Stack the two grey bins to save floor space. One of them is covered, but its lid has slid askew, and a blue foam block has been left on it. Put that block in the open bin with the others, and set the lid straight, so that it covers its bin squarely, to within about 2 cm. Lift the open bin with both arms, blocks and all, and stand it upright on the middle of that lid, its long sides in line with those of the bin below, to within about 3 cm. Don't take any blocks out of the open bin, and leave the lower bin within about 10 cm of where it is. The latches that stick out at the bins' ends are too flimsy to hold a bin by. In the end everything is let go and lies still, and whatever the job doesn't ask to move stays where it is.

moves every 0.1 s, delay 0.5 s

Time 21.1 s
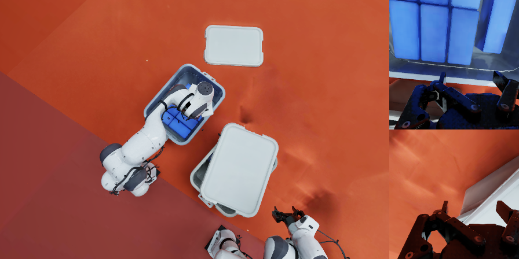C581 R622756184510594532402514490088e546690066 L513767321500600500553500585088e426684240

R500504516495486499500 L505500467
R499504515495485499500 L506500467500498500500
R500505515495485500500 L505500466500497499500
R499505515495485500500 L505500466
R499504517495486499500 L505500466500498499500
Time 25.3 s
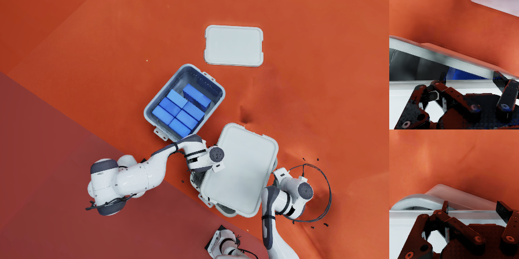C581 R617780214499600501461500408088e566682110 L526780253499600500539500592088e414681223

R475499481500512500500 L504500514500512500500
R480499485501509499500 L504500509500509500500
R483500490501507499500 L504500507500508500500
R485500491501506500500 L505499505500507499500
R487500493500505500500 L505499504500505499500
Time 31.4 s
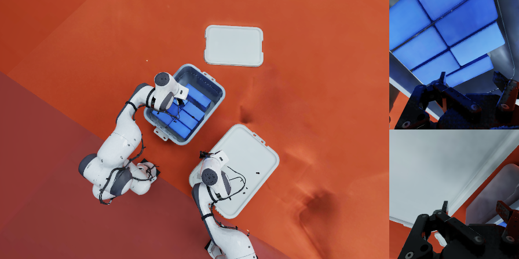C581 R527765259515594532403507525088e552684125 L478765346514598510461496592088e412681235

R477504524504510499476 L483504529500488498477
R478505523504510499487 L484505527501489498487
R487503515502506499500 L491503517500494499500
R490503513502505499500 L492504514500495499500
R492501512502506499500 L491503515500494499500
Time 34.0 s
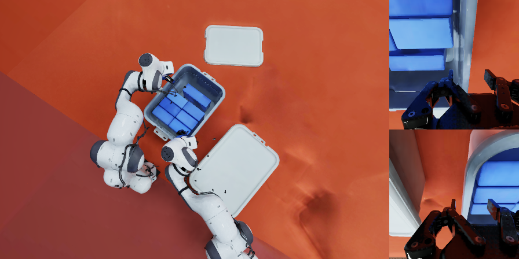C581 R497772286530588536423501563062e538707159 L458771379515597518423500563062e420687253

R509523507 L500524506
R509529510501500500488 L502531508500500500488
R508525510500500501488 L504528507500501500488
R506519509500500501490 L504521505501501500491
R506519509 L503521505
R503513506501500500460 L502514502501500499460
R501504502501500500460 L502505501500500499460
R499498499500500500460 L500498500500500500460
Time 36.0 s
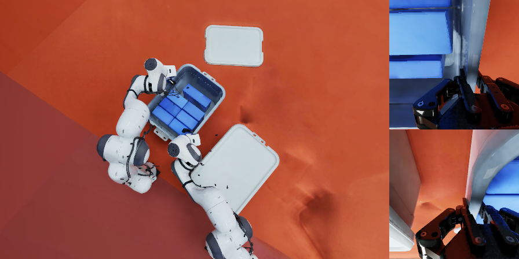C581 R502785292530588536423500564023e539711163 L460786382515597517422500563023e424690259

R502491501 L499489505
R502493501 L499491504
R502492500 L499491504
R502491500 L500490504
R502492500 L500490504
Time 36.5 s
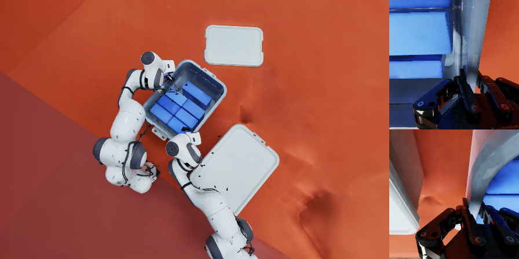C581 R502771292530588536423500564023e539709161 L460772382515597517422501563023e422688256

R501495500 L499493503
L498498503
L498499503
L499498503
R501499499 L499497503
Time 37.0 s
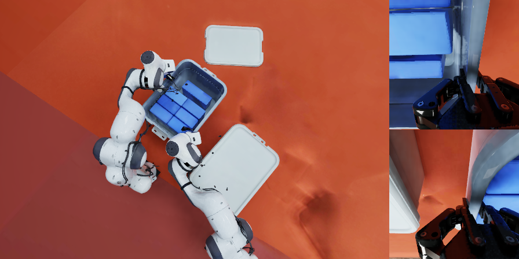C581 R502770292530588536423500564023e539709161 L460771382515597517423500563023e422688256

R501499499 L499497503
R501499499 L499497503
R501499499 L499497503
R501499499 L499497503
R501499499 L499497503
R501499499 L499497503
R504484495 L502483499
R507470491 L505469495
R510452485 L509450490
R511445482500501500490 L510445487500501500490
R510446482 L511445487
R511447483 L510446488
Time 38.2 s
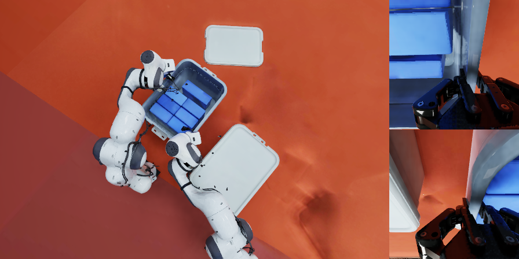C581 R502769292530588536423500564023e539708160 L460770382515597518423500563023e421687254

R511448484 L510445488
R511447483499501500490 L511444488
R512449480 L513446485501501501490
R514451477 L515448482
R517460474500501500490 L517457480
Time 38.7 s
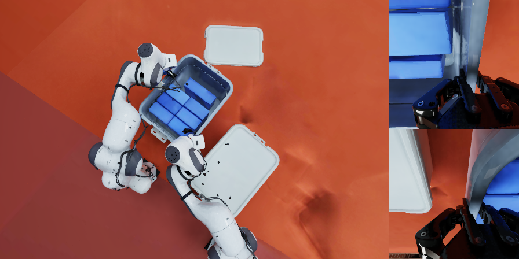C581 R507742284531588537423500564023e541701153 L466744375516597517423501564023e419685249

R518467474 L518464479
R518477475 L518475480500501500490
R517482476 L517480480
R518486474 L517484478
R519489473 L518486477
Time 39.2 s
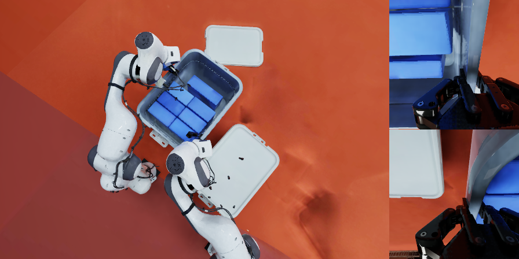C581 R513716274531588536424500566023e542695146 L474717365515597517424500565023e418684246

R520492472 L518490476
R519495472500500500490 L519493476
R519498472 L519496476
R520499472 L519497476502501500490
R520501472 L519498476
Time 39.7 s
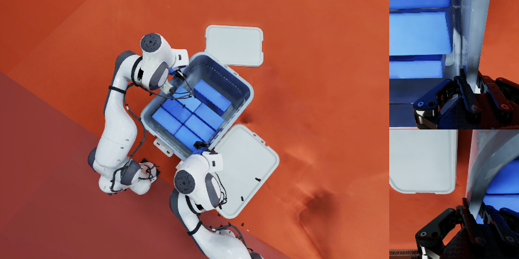C581 R522707261531588536425500566023e547688132 L483708352516597516425501566023e418683242

R520501471500500500490 L519498476
R519500472 L519498476
R520499472 L519497477
R520500472 L519497477
R520500472 L519498476
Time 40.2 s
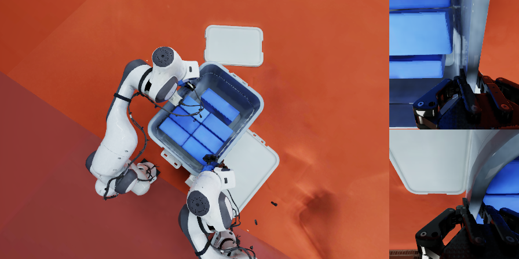C581 R532705246531588535426500567023e551682114 L494706338516597516425501567023e416682237

R520500471500500499490 L519498476
R519500472 L519498477
R519500472 L519497477502500501490
R520499472 L519497477
R520499472501500500490 L519498477
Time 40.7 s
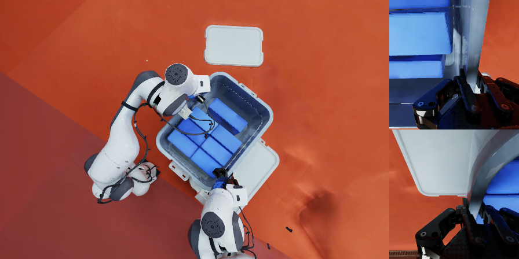C581 R542705232532588535426500567023e553681097 L505706324516597516426501567023e415681232

R519498473 L518497477501501500490
R519498473 L518498477
R520497473 L518498477
R521498472 L519498476
R521498472 L519497476
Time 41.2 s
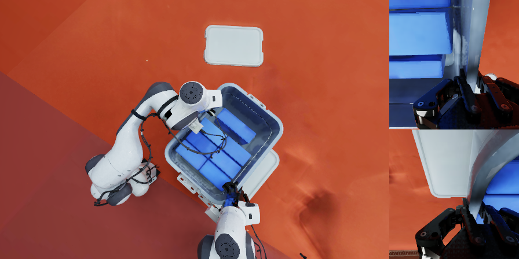C581 R552706217532588534427500568023e554684081 L515706309516597516426501567023e415681229

R520498473 L519497477
R520497473500501500490 L518497478
R519497473 L518497478
R520497473 L519497477
R520498474 L518498478
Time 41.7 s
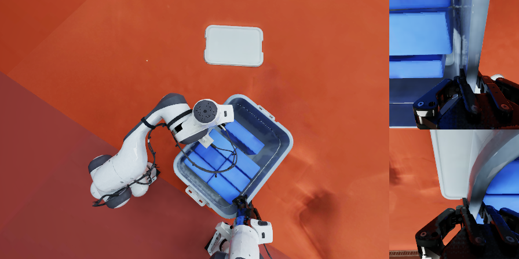C581 R561706204532588535427500568023e556688068 L525706297516597516427501568023e416681228

R517499477 L516499481501500501490
R512498484 L511499489
R508502490 L506502494
R507505493 L504505497
R507507493 L504508497
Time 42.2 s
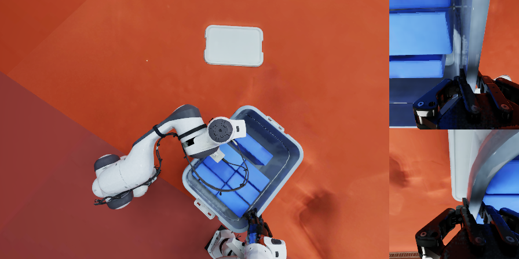C581 R572706188532589534428500569023e556695056 L536706281516597516427501568023e420682228

R506503496 L502505499
R504502499 L499503502
R502502501 L497503504
R502504500 L498505504
R502504499 L499505503
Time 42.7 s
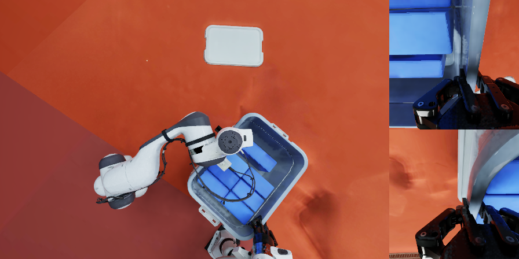C581 R576709182532589534428499569023e557700050 L541710275515598516427501569023e422682228

R502504499 L498505503
R502503500 L497505503
L497503504
R502500500 L497501503
R502500500 L497501503
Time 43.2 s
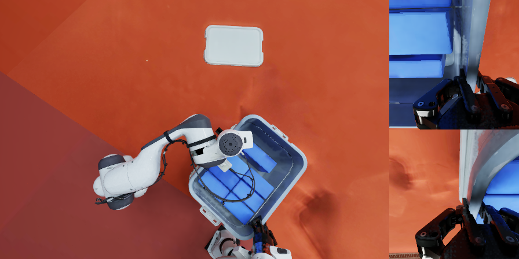C581 R576712181532589534428500569023e557701048 L542712274516597516427501568023e422682227

R502500500 L497501503
R502500500 L497501503
R502500500 L497501503
R502500500 L497501503
R502500500 L497501503
R502500500 L497501503
R502500500 L497501503
R502500500 L497501503
R502500500 L497501503
R502500500 L497501503
R502500500500501499540 L497501503501501501540
R502499500500501499540 L497501503501501501540
R502499500500501499540 L497500503501501501540
R499499503501500500530 L499502498499500500530
R499491504501499500520 L501493494499500500521
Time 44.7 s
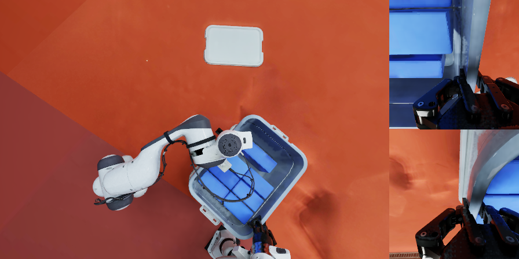C581 R576713181532588535427499569023e557702047 L542713274516597516427501568023e421682227

R499479503500500500510 L501481496499500500512
R503465499500500500526 L497465501499500501528
R505459497499500501525 L494458505499500501526
R512460490500500501525 L488460512500500501523
R517464485499500501520 L482465517500501500513
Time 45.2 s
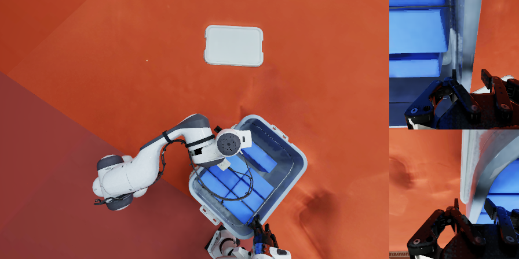C581 R577712180533588534428500569057e556702047 L541712276516597518427500569055e421682227

R516475487500500500510 L483475515
R513481492 L488482510
R505492499 L497493503
R502497502
R499501504 L501502499
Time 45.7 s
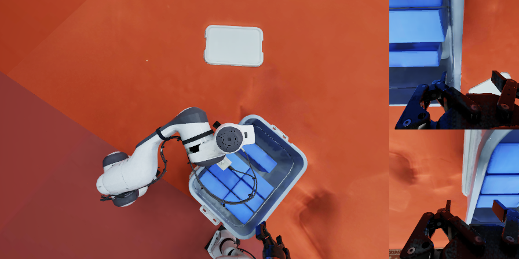C581 R581694176533588535428500569083e555699051 L537694279516597518427500568086e426683230

R499501504 L500501498
R499500503
R500500503
hold
hold
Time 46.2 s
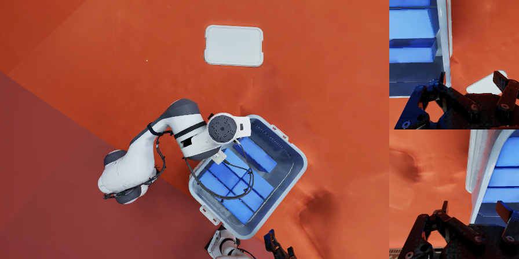C581 R585688172533588535428500569088e555698052 L533688283516597517427500569088e427683232

hold
hold
hold
hold
hold
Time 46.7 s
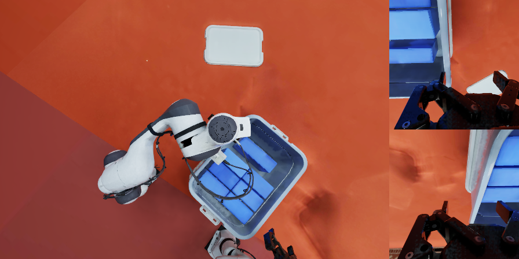C581 R585688173533588535428500569088e555698052 L533688283516597517427500569088e427683232

hold
hold
hold
hold
hold
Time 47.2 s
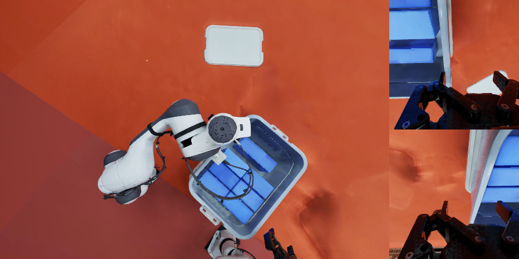C581 R585688173533588535428500569088e555698052 L533688283516597517428500569088e427683232

hold
hold
hold
hold
hold
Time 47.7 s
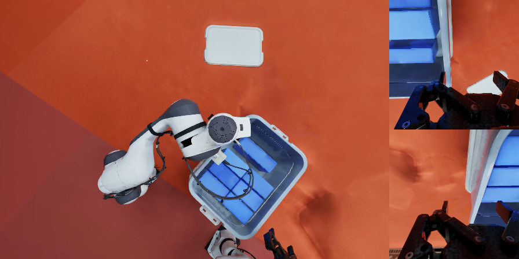C581 R585688173533588535428500569088e555698052 L533688283516597517428500569088e427683232

done
